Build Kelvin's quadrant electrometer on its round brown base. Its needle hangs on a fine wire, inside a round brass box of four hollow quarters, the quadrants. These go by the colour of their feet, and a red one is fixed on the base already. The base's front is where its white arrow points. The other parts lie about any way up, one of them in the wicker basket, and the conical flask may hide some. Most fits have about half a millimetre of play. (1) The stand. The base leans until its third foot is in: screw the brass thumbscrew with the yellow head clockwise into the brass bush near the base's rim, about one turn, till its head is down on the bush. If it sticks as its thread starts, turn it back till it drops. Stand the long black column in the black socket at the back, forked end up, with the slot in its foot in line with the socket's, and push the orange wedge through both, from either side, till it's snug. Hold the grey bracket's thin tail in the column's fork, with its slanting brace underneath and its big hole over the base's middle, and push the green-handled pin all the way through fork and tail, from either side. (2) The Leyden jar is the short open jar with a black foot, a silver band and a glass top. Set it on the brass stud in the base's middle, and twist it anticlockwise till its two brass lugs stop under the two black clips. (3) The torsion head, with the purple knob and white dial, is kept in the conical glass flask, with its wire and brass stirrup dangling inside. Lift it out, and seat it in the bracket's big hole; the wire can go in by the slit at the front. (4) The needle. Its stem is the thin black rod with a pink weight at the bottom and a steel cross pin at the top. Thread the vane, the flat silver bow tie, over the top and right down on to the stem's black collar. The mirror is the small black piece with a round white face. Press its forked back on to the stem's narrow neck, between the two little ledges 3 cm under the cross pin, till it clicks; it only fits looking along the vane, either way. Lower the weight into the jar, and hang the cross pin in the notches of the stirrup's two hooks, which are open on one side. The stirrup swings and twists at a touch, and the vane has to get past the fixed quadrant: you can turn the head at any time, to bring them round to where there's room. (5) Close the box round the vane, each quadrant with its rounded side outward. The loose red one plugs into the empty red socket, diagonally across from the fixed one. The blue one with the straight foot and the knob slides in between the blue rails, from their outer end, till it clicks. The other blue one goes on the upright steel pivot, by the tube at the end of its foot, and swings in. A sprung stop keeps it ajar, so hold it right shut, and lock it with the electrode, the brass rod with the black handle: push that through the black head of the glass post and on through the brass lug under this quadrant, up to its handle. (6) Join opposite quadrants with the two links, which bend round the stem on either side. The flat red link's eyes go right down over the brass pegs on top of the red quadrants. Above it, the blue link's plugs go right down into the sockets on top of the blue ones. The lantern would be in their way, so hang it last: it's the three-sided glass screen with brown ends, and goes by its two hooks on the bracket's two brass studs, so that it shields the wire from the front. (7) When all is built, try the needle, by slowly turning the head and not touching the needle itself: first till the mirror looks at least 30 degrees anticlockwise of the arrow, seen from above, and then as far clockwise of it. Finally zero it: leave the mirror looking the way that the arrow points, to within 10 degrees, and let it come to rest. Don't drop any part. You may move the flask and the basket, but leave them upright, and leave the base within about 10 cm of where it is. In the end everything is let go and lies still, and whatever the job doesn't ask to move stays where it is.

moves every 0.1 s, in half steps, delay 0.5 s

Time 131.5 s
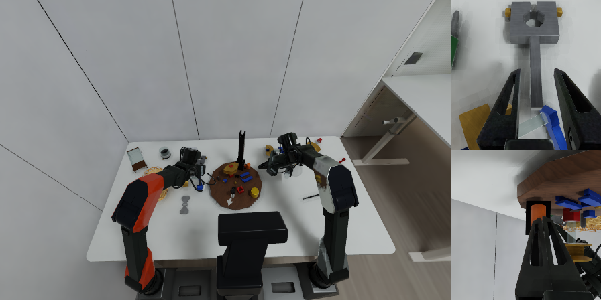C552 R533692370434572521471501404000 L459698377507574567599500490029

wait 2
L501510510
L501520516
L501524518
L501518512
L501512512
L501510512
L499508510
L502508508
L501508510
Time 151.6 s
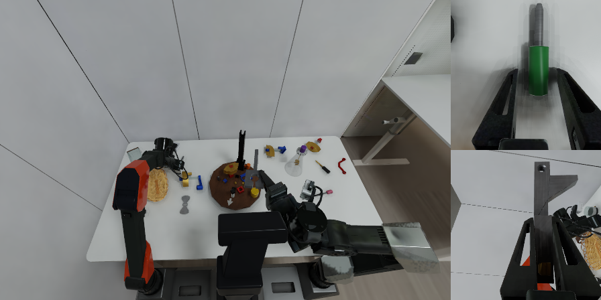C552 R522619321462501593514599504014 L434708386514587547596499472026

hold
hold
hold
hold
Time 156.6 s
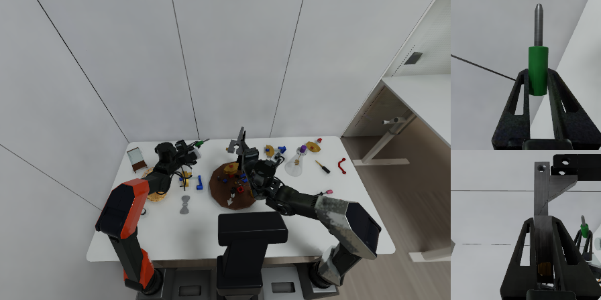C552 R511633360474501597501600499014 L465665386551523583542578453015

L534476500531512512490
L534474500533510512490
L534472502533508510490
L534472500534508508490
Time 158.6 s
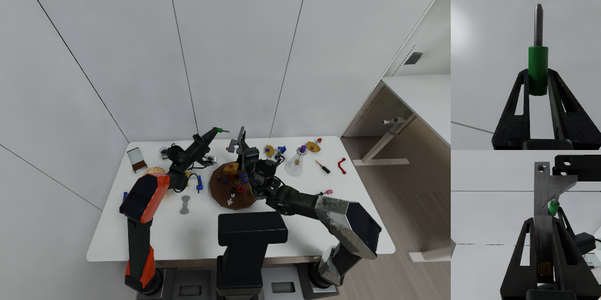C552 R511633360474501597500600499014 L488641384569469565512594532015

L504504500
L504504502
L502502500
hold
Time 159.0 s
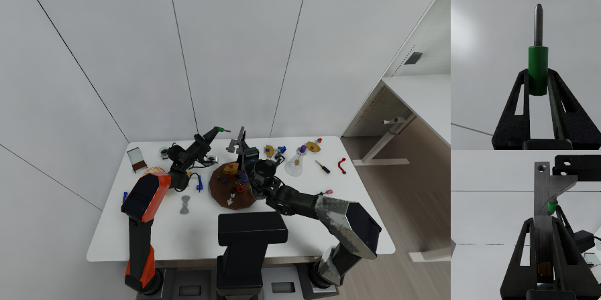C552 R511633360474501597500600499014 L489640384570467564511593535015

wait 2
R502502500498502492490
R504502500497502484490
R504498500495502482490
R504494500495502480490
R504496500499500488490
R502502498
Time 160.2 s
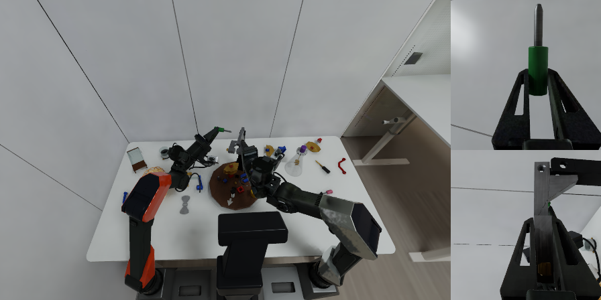C552 R512633360475508596511599495014 L489640384570468564511593535015

R488508501
R486510503
R492510502502500502490
R496512500502500508490
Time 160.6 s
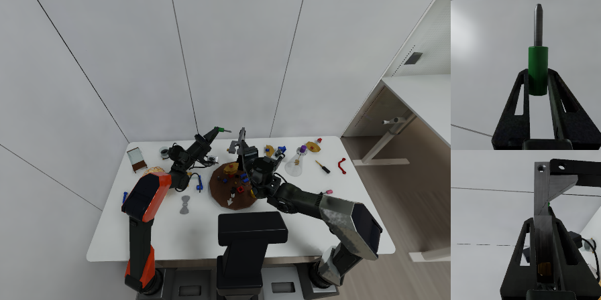C552 R512633360475507597511599495014 L489640384570468564511593535015

R498514498501500510490
R500516498502500508490
R502514498503500510490
R502514498503500510490
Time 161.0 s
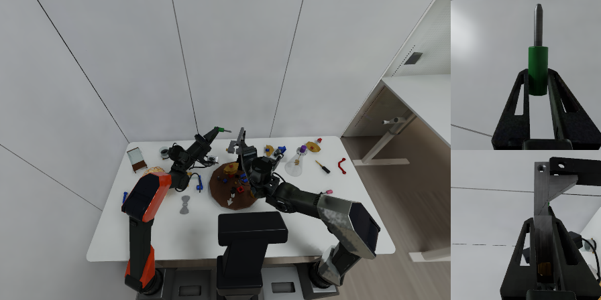C552 R511634360475507597510599496014 L489640384570468564511593535015

R500510498
R498508500
R498506500
R498506500
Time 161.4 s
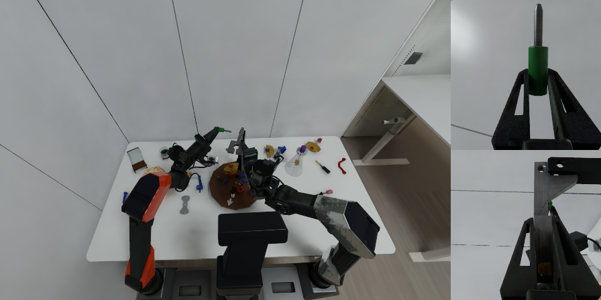C552 R511635360475502597503600498014 L489640384570468564511593535015

R498506500
R498506500
R498504500
hold
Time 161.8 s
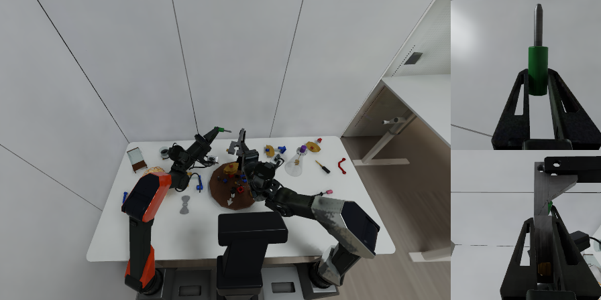C552 R512636360475500597500600500014 L489640384570468564511593535016

hold
hold
R500506502
R500512502
R500516502
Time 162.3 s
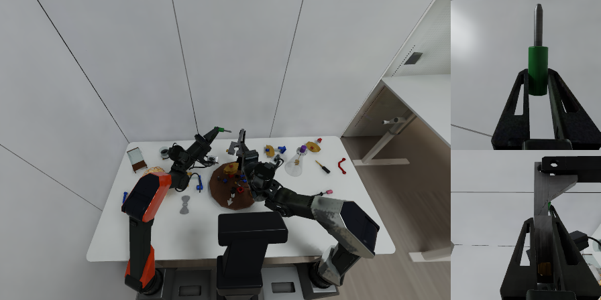C552 R511636360475500597500600500014 L489640384570468564511593535016

R502518504
R502514504
R502506504
hold
hold
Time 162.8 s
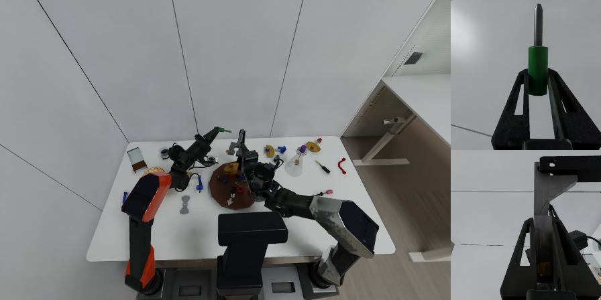C552 R511637360475500597500600500014 L489640384570468564511593535016

hold
L510502499
R500500502 L518502499
R500500504 L522504497498500498490
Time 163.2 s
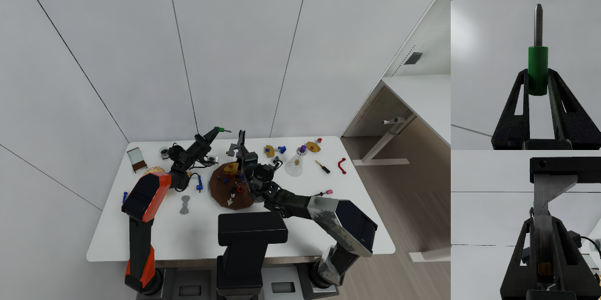C552 R511640360475501597500600499014 L489640384570468564511593535016

L520504497
L520502497
L518502497
L518502497
L514504497
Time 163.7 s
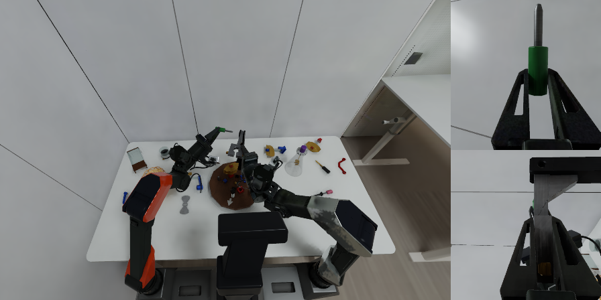C552 R511640360475501597500600499014 L491640384570467564511593536016

L510502499
L504502500
hold
hold
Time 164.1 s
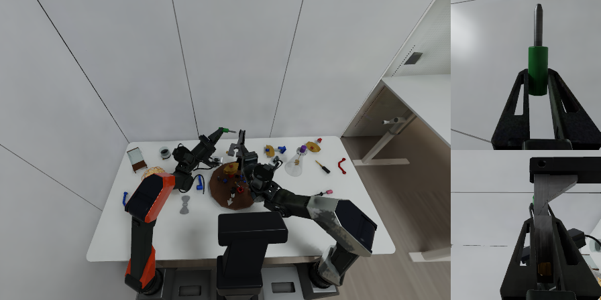C552 R511640361475501597500600499014 L494640383569467564512593535016

hold
hold
hold
hold
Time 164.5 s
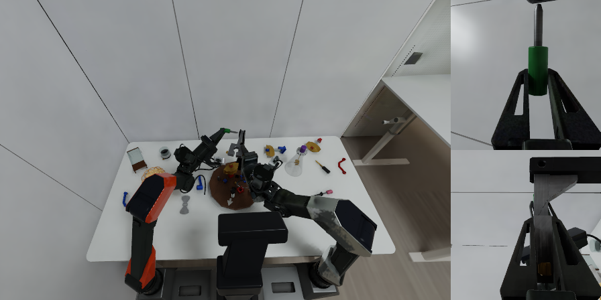C552 R511640361475501597500600499014 L495640383569467564512593535016

hold
L500500506498502500490
L497500510498504502490
L496500508
L496498506
L496500502
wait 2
L504500498
L512498495
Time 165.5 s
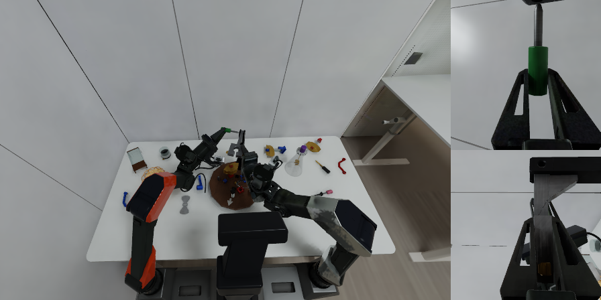C552 R511640361475501597500600499014 L496640384571468563511593534016

L512500495
L514500495
L514500497
L516500495
L520500493
L521500491
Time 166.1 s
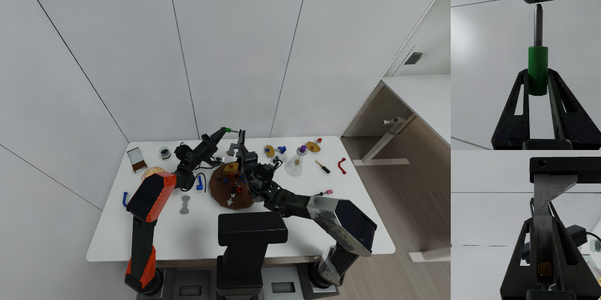C552 R511640361475501597500600499014 L496640384571468563512593534016

L519502491
L519502489
L519502489
L519502491
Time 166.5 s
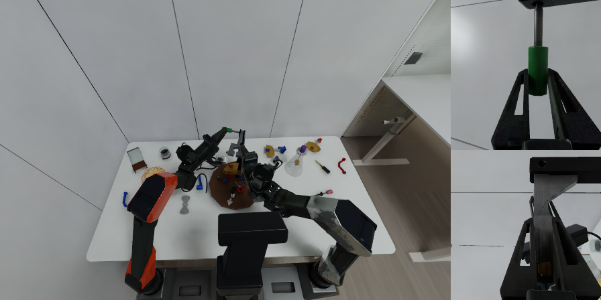C552 R511640361475501597500600499014 L497640384570468564511593534016

L519502489
L508502494
hold
hold
R500500500500500498514
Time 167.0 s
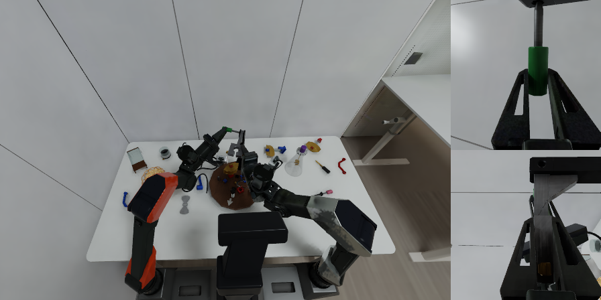C552 R511640361475501597500600499014 L497640384569468565511593534016

R500500500500500498505
hold
R500506498 L496500504
R500506496 L496500504
R500504496 L496502504
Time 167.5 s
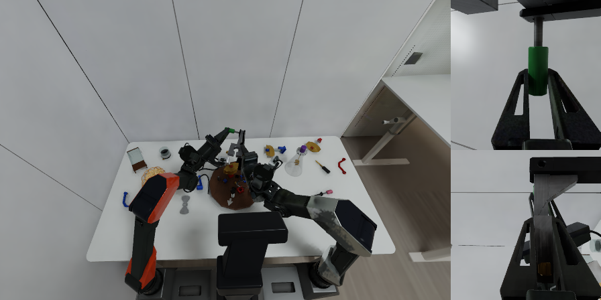C552 R511639361475500597500600499015 L500640383570468563512593534016

L496500504
L498500502
hold
hold
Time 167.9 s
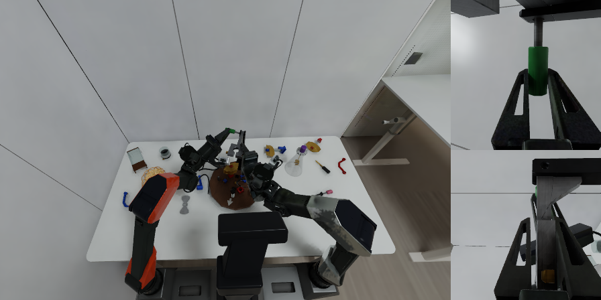C552 R511639361475500597500600500019 L500640382571468563512593534016

hold
L504500498
L510500497500498498490
L514500495
L516498493500498498490
L512498495
L510500495
L506500496
L506500496
L506500496
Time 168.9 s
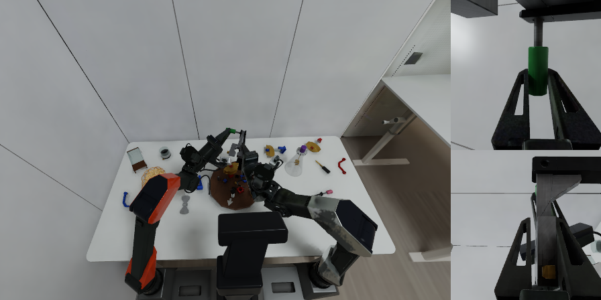C552 R512639361475500597500600500019 L501640382569468564512593534016

L504500496
L504500496
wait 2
L508500498
L514500497
L516502495500500502490
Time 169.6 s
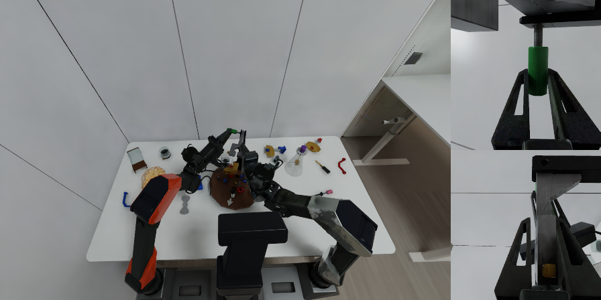C552 R512639361475500597500600500019 L502640382569468565512593534016

L516502495
L520502495
L522502493
L520502493
